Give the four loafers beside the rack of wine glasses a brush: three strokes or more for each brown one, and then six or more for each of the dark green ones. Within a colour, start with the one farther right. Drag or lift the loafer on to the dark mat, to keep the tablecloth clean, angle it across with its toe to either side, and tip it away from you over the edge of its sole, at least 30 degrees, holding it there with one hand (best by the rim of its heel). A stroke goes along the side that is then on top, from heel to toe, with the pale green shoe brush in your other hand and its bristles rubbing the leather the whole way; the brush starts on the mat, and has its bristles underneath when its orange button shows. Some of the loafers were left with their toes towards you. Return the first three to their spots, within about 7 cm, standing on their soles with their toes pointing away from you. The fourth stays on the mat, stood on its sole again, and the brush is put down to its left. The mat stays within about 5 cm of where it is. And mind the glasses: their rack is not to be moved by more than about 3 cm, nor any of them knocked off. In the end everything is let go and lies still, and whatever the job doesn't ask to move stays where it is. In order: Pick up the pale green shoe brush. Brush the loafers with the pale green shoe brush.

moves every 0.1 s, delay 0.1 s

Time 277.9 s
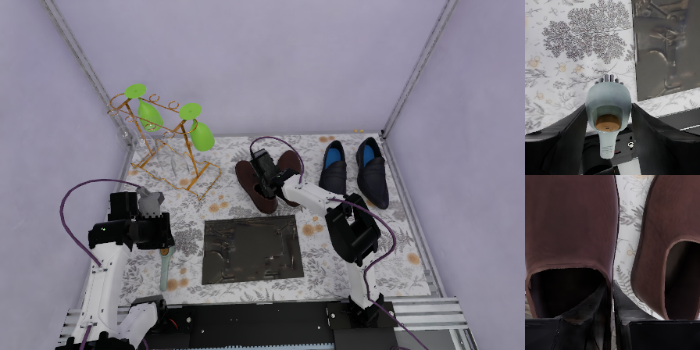C555 R507722384488578562590482540005 L425706330522587544598479493043

R489500466502488502496
R490503458501486501496
R489502464500487501496
R486501465500484501496
R487503464501482501496
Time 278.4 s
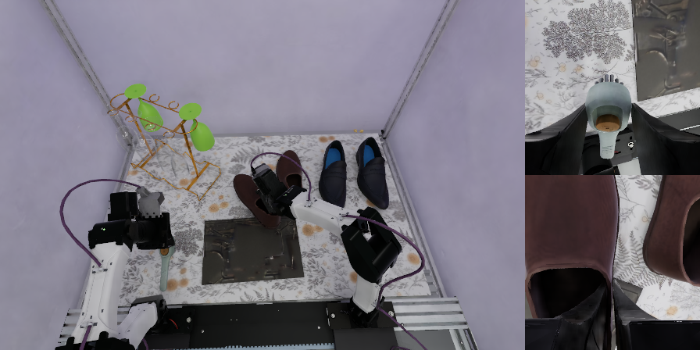C555 R507720371482576562586482547005 L425706330522587544598479493043

R490506456500480500496
R489506463499482500496
R487504464499479500496
R486504464500476501496
R489507465499478500496
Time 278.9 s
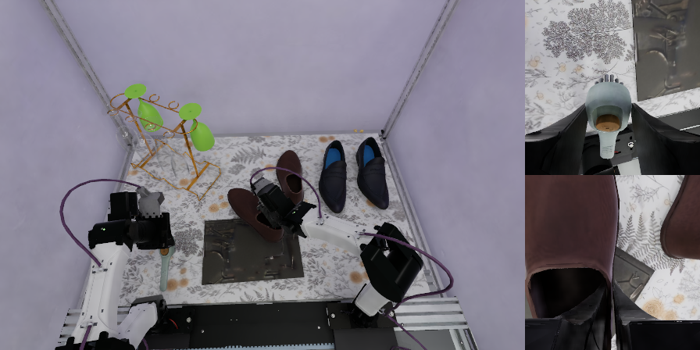C555 R507719358472575560578482560005 L425706330522587544598479493043

R488507462498474499496
R485506463499471500496
R485508462499467499496
R485508461499465498496
R483507467499464499496
